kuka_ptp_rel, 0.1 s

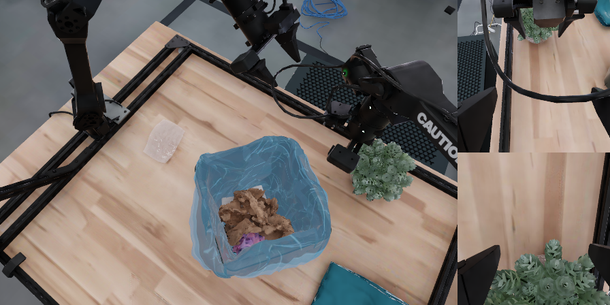R joints -37 129 117 -76 -2 -38, 276 -109 97, 0 3 -100, 100 0 0, 79. L joints 53 106 95 -45 39 43, 294 88 213, -4 -75 -66, -100 6 0, 79. Camera -110 -60 710, 33 25 -91, 57 -82 -1

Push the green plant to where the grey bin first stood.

R: PTP_REL {A1 0.07, A2 0.18, A3 -0.46, A4 0.14, A5 0.33, A6 0.18}
R: GRIP(79.5)
L: GRIP(79.6)
